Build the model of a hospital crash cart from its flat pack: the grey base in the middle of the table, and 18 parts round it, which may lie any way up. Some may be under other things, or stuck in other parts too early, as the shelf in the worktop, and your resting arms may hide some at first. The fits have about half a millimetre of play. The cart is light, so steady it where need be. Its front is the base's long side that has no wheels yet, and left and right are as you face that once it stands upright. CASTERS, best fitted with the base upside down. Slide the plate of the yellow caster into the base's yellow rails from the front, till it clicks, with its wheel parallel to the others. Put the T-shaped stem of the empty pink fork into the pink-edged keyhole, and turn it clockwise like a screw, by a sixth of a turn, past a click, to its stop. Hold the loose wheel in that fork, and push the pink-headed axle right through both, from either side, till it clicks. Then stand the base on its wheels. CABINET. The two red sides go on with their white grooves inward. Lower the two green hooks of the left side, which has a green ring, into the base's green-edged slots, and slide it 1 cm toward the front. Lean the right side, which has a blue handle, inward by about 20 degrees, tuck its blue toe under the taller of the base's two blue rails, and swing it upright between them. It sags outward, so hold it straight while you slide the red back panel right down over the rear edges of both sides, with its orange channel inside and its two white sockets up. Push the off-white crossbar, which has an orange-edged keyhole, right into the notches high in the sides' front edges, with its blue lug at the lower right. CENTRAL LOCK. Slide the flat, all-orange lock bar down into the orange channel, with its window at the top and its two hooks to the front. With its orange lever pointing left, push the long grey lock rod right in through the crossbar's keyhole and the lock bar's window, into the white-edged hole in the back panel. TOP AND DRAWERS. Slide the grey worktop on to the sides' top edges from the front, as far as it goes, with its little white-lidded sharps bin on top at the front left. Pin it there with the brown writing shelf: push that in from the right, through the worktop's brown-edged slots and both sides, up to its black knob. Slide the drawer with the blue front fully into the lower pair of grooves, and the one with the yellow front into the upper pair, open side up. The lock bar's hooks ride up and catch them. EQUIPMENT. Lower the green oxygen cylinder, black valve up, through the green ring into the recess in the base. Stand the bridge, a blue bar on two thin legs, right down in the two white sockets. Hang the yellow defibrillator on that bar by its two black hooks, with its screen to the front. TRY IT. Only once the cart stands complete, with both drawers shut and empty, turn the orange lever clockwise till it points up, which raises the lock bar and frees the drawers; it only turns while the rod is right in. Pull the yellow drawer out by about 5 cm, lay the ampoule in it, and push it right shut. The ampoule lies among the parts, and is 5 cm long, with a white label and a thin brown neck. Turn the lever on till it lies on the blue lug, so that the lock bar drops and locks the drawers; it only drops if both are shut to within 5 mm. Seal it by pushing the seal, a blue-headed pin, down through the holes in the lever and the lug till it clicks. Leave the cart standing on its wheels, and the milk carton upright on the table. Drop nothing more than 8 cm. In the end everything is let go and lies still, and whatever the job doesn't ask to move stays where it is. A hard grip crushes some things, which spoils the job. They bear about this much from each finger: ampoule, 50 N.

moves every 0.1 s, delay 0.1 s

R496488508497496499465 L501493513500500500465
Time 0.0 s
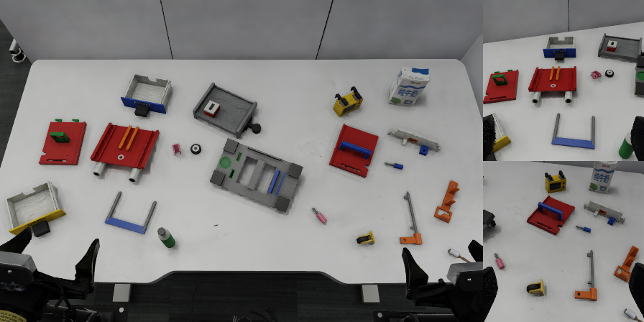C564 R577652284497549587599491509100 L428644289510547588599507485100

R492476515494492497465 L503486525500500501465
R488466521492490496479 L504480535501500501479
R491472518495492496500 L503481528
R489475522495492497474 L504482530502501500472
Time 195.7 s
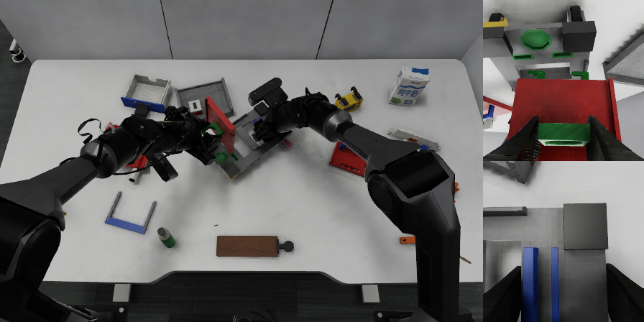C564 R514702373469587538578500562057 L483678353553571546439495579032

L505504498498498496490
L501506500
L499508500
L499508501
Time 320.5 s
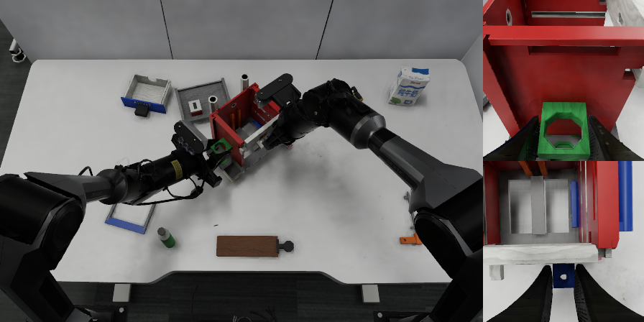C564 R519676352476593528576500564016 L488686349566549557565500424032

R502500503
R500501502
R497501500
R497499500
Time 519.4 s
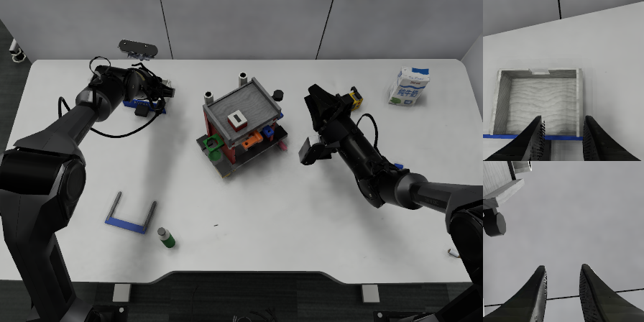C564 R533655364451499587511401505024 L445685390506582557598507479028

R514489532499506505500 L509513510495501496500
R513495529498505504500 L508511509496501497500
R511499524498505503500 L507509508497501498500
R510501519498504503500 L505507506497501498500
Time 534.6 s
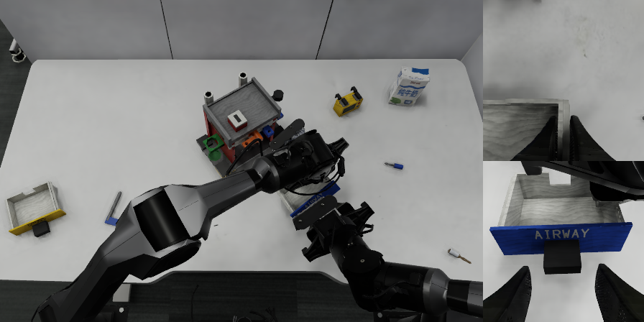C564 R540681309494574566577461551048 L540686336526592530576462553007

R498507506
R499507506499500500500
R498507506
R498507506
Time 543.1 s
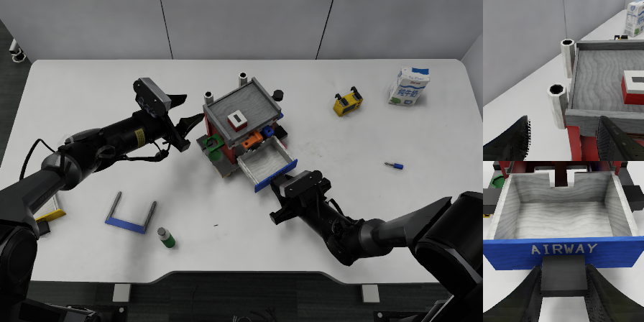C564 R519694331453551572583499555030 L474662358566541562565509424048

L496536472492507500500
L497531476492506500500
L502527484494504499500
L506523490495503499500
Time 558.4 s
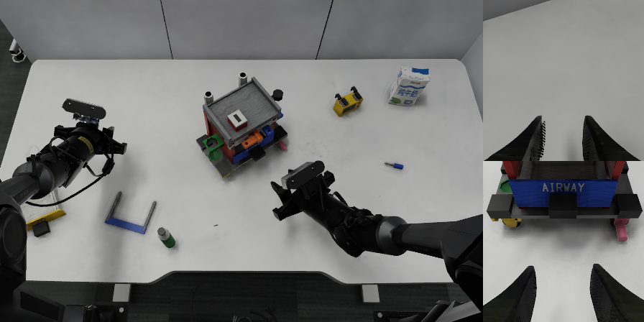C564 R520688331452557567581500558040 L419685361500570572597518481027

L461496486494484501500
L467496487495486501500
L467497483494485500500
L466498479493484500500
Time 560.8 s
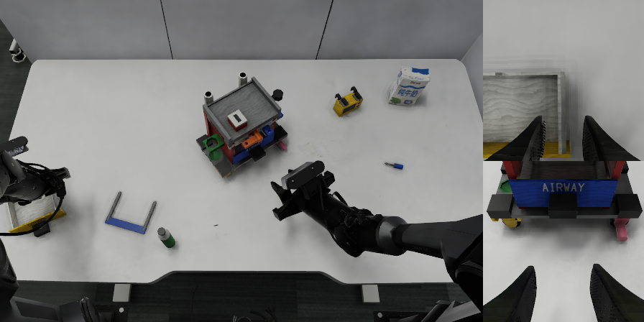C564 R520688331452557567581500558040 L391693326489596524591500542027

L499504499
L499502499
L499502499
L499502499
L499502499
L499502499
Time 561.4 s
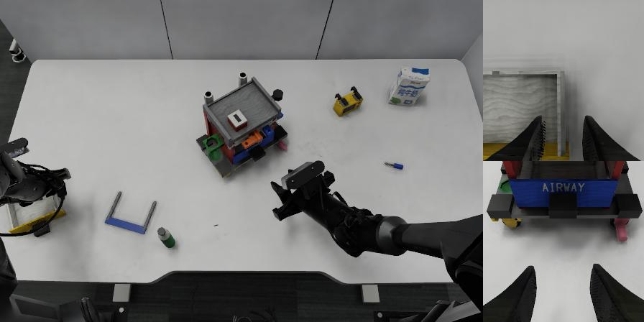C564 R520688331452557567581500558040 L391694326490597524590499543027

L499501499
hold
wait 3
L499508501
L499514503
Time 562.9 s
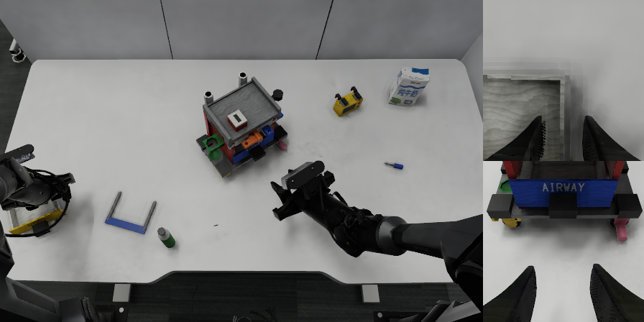C564 R520688331452557567581500558040 L390703327490597522590499544027

L500506503
L501503502
hold
hold
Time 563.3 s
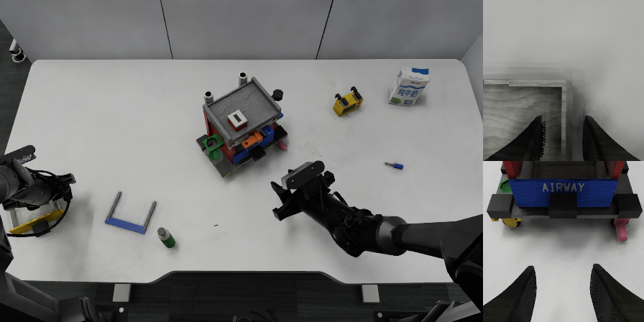C564 R520688331452557567581500558040 L390704327490597523590499544027

hold
hold
hold
L500500500500500500473
L500500500500500500473
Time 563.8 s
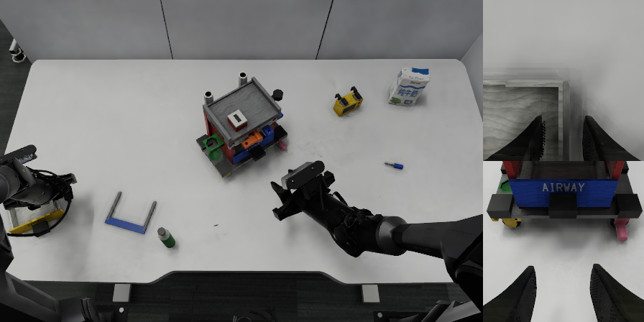C564 R520688331452557567581500558040 L390704328490597523590499544020

L500500500500500500487
L500500500500499500494
L500500500500499500494
L500500500500499500494
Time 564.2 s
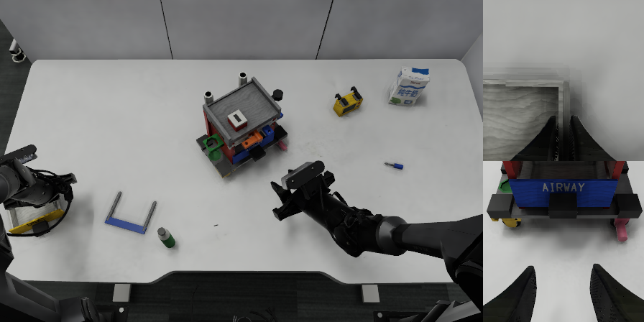C564 R520688331452557567581500558040 L390704328490597523590499543007

hold
hold
hold
hold
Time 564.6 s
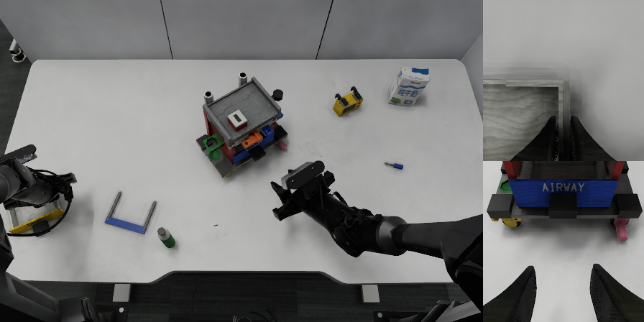C564 R520688331452557567581500558040 L390704328489597523590499544007

R493490490499496498505 L499495500
R487480481497491496505 L499491500
R483472475497487494500 L499487500
R485468474497486494500 L500481502
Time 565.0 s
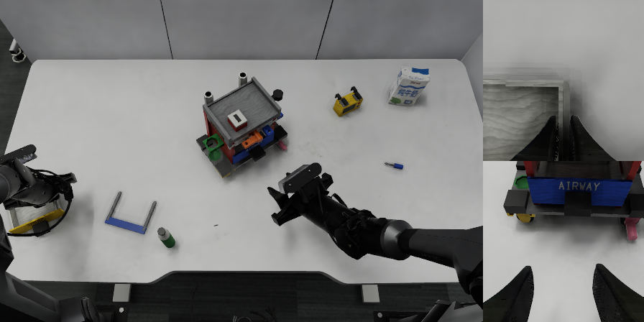C564 R518687327450559564579499562044 L390704328489597523590499544007

R487467472498485493500 L500475505
R489469472498486493500 L501474508503500501494
R489470470498484490500 L511473514504498498494
R489470469497484488500 L520472520505495496494
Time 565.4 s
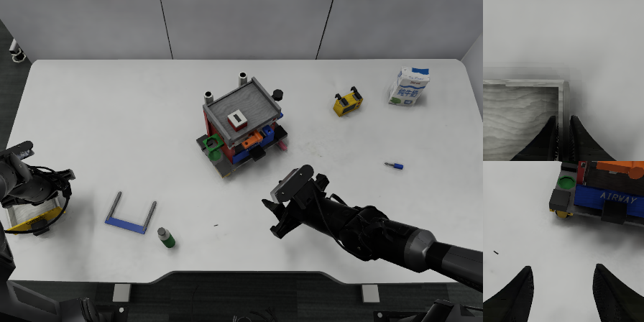C564 R514676317445566551566496575044 L392699328491597522589498546007

R490474474496486487500 L529474524506493493494
R492479480496488487500 L534477526506491491494
R493483484496489489500 L535480525506490491494
R493485487496489490500 L537481523505490491494
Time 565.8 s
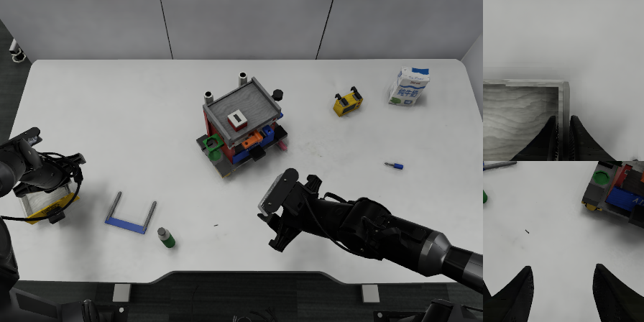C564 R511669308448576539552492585044 L401694334496597525585490552007

R491487489496490490500 L539481521505490490494
R490489490496490489500 L540481520505491489494
R492494492496493492500 L529483516504493492494
R494495493496493491500 L530484514503493492494
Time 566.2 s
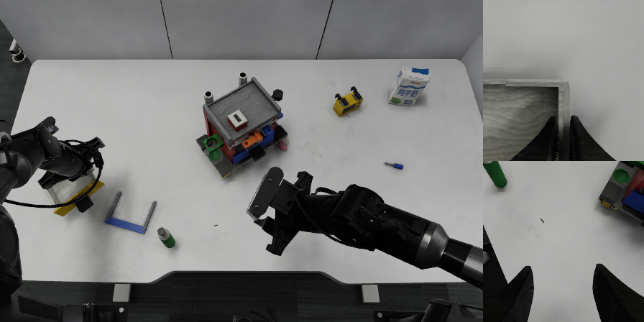C564 R508665305453583530541491591044 L414691339503596527577480561007

R494494493496493490500 L534483512503493491494
R493492491496491489500 L541483512502492489494
R494494493497493492500 L531484510502494492494
R493504496498494493500 L533485508501494492494
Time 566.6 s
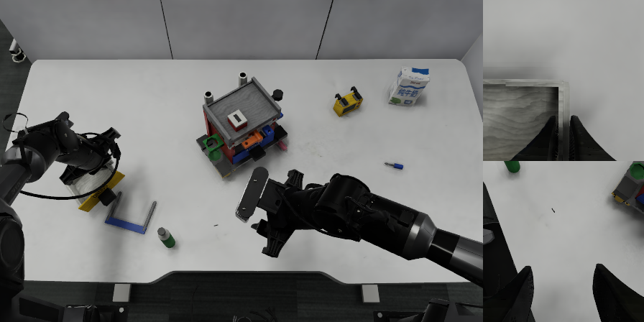C564 R507663302460589522533492594044 L425689342510596528570473567007

R490513499498495493500 L536486506500494491494
R488518500498494492500 L543486505499493489494
R490513500498495494500 L533487504500494491494
R494506500499497497500 L533489501498494491494
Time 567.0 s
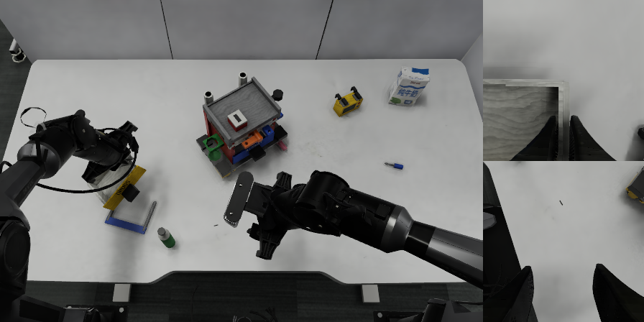C564 R504667301466593517528492596044 L436687343516595527562469572007

R496500501 L536490499497494490494
R497498501 L543489497496493489494
R497498501 L533491498497495491494
R497498501 L533493495495494492494
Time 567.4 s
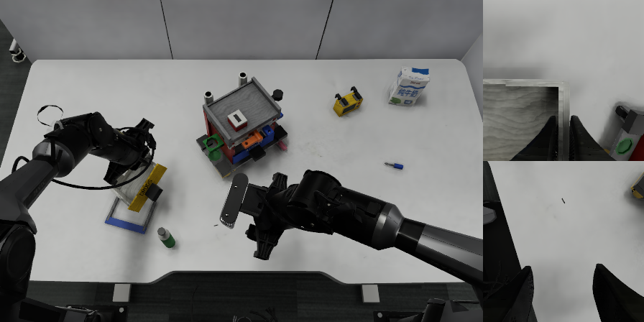C564 R504668301468593516526492596044 L448685342523594525553466578007

R498499500 L536494492494494492494
L543495489492493490494
L531495493494495493494
L530496490493495493494
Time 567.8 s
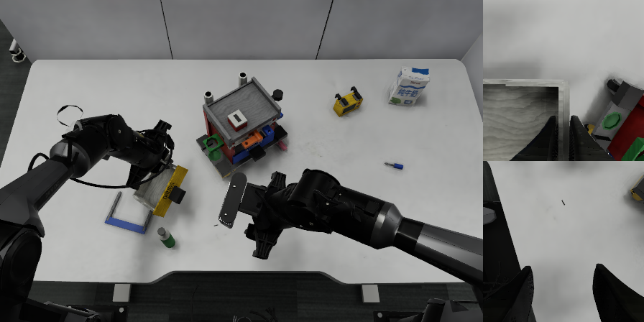C564 R503668302468593516526492596044 L458685339528593522546467583007

L533496487492495493494
L537497484491495492494
L539497481489494492494
L539497479488494493494
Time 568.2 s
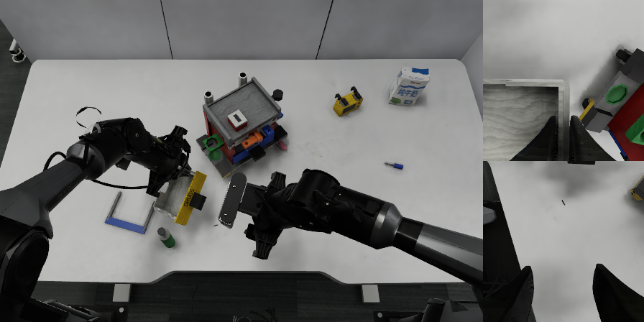C564 R503668302468593516526492596044 L469685334534593514537473589007

L537496479489494494494
L525495486493496496494
L521495488494497496494
L519495489494497497494
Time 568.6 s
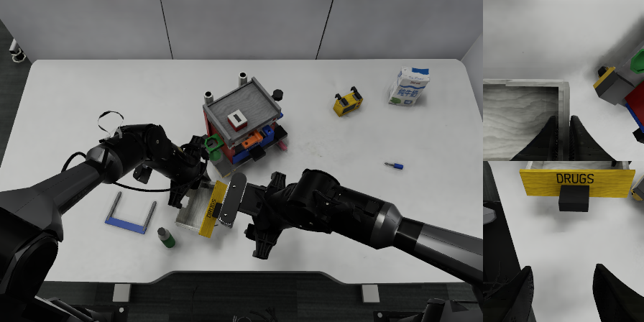C564 R503668302468593516526492596044 L479686327538592506530481593007

L519496488493497497494
L517496489494498497494
L514495491495498497494
L512495493496499497494
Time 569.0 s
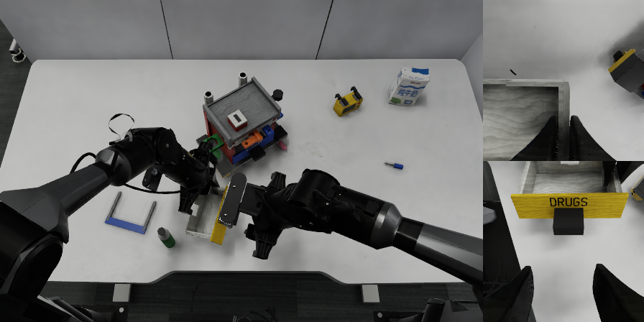C564 R503668302468593516526492596044 L484686323539592502526487596007

L511495494497499498494
L511495494497499498494
L511495495497499498494
L510495495497500498494
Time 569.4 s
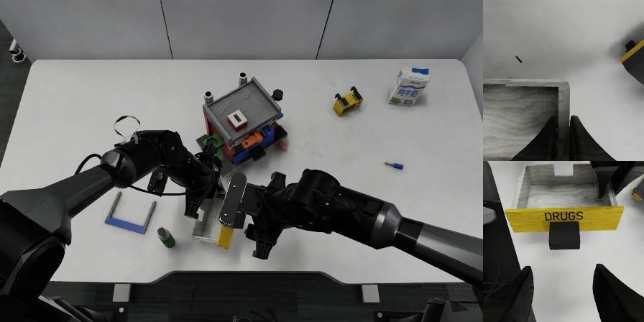C564 R503668302468593516526492596044 L487686321540592500524490597007

L508495497
L505495498
L504495500
L503495500
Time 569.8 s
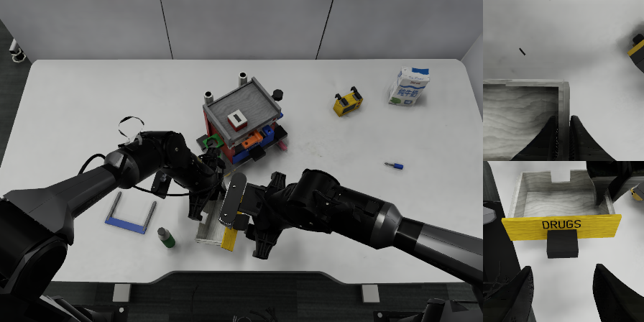C564 R503668302468593516526492596044 L488686320540591498523492597007

L503495500
L503495500
L503496500
L502498500
hold
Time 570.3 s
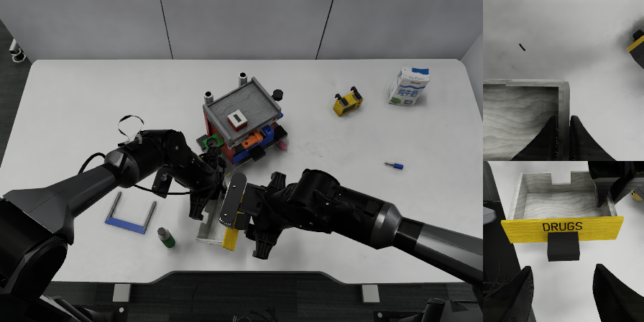C564 R503668302468593516526492596044 L489685320541591497523492597007

hold
hold
R497507502
R495514503
R493517504501500501500
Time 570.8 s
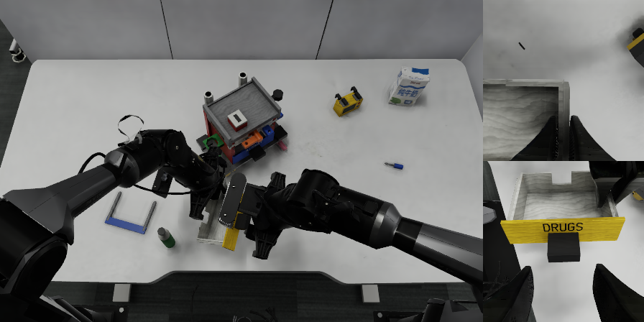C564 R503669302468593516525492596044 L489685320542591497524492597007

R493517504
R494516504
R496511503
R497509502
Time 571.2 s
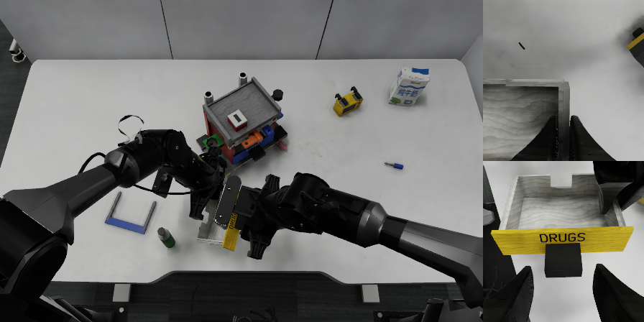C564 R501674303468593516525492596044 L489685320542591497524492597007

R498509502
R497510502500499501500
R497511502
R497511502
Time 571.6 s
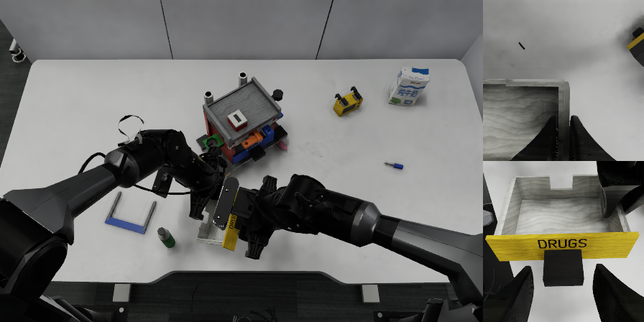C564 R500676303467593517525492596044 L489685320542591497524492597007

R498508502
R499505501
R500503501
R501502501
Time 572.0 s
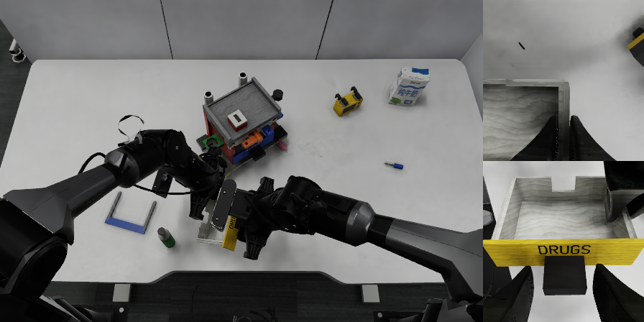C564 R499678303467593516524491597044 L489685320542591497524492597007

R501502501
R501502501
R501502501500501501460
R501501501500501501460
R500500501500501500470
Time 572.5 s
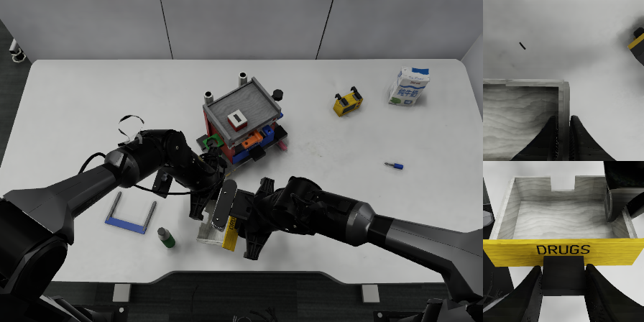C564 R499678303467593516524492597030 L489685319541591497524492597007

R500500501500500500471
R500500501500500500471
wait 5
L499499501500499500520
L500499501500499500520
L500499501500500500515
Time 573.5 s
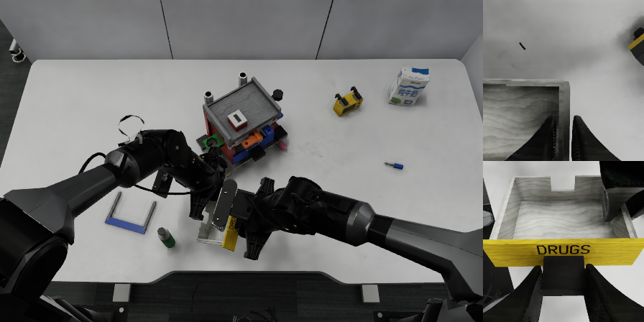C564 R499678303467593516524492597030 L489685320541591497524492597018

hold
hold
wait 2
L494489500
L489478501
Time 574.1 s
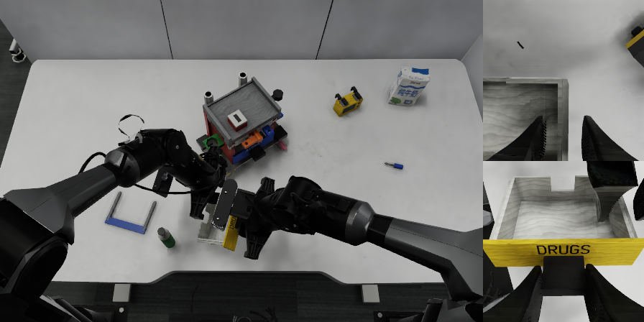C564 R499679304467593516524492597030 L490685320542591497524492597026

L479473507504500502500
L471474513508501504500
R505497501502504506490 L466487522513503508511
R509495503504508512490 L465499528516505511511
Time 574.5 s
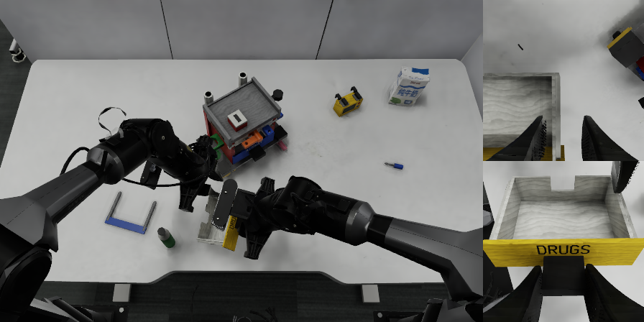C564 R500679303467593516524492597030 L484677323541591502524488596028

R508495503504508512490 L475504522513505509506
R510493506505510515490 L476506525515506509510
R513491506506512517490 L475508528518507510510
R518491508507514519490 L471509532520509512510
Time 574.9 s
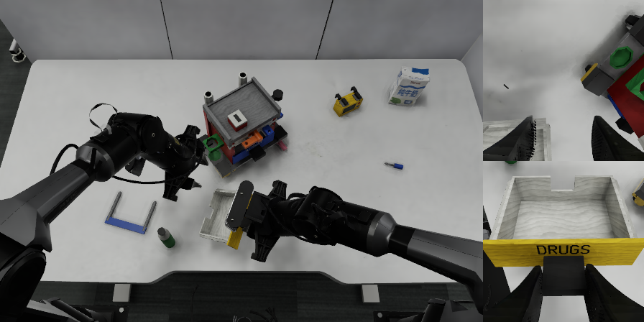C564 R503678304457587523532491594030 L476678330532594512530477593043

R519491509507515520490 L468509533521510513505
R519493513507516520490 L470506532521512514500
R518495515507516520490 L471505531520512514500
R518499520507517519490 L473503530519513514500
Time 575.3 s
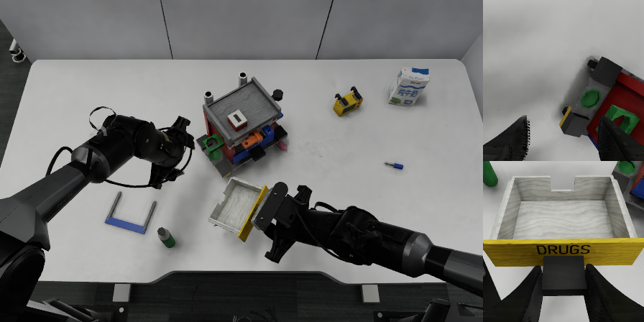C564 R508677305447577535547492588030 L468680339524593528540465584050

R517501524508518517490 L475502529519514514500
R516503527508518514490 L478501527518515514500
R515506529507518512490 L480501525518515514500
R514509527505515509490 L483500523517516514500
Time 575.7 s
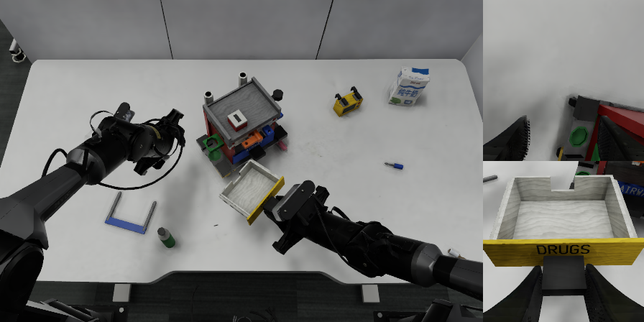C564 R514678313442562553566497575030 L460679350516588546558454567050

R513510524504513507490 L484500522516517514500
R511508520504511506490 L487499520515518514500
R511508517504509505490 L490499518515518514500
R511507515503508504490 L493500516515518513500
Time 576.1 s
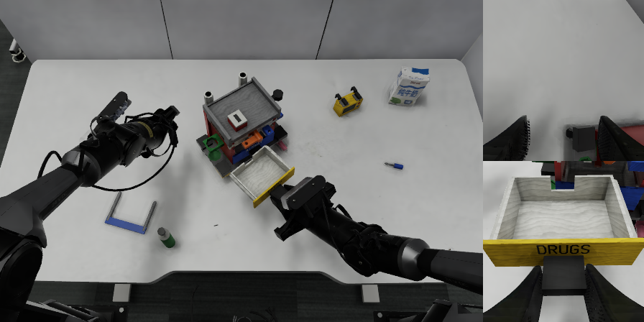C564 R518681319446556563575498566030 L456678356514581557572452551050

R511506514503508504490 L495500514515519513500
R508505514503507503490 L497499512514520513500
R507504515503507503490 L499499511513520513500
R503502515502505503490 L502499508513520512500
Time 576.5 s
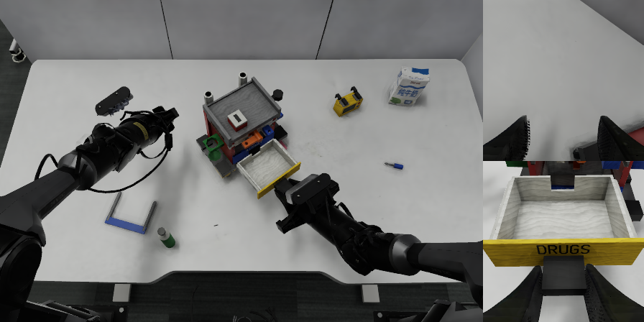C564 R520684324450552569580498560030 L453676361516572568586457526050

R499500515501504502490 L504500506512521512500
R495497515 L507500504512522511500
R492495515 L509500502511522511500
R495497510 L511501498510522509500
